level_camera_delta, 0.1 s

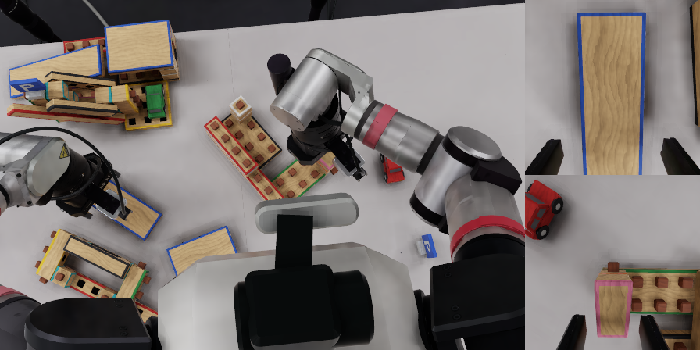R 110 1139 232, 17 97 -20, -76 0 -65, 44. L -321 1179 150, 22 97 -13, -54 1 -84, 83. Camera 1224, 0 99 15, 100 0 0

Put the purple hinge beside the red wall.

R499497502500500500501 L500500500500500500501
